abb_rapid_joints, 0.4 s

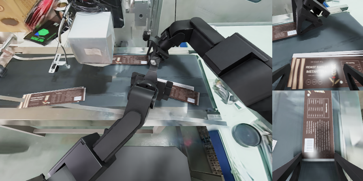R joints -56 12 44 -44 -36 71 49, 648 -35 15, -1 57 -82, 100 1 -1, 60. L joints 8 -1 -46 109 -2 27 -61, 497 -42 43, 75 -31 -58, -35 -93 5, 99. Torso joints 142. Base. Camera 219 26 445, 50 0 -86, 1 -100 0
T_ROB_R: MoveAbsJ [-55.6,11.9,44.2,-44.4,-35.8,71.3,49.1], vmax, fine, tool0;
T_ROB_R: g_MoveTo 59.5;
T_ROB_L: MoveAbsJ [8.4,-1.1,-46.2,109.2,-2.3,26.7,-61.4], vmax, fine, tool0;
T_ROB_L: g_MoveTo 98.8;
Set_torso [142.0];
Set_base [0.0,0.0,0.0];

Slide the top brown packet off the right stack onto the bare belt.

T_ROB_R: MoveAbsJ [-56.1,11.9,44.4,-44.0,-35.7,71.3,48.9], vmax, fine, tool0;
T_ROB_R: g_MoveTo 55.4;
T_ROB_L: MoveAbsJ [8.4,-1.1,-46.4,109.2,-2.2,27.0,-61.4], vmax, fine, tool0;
T_ROB_L: g_MoveTo 100.0;
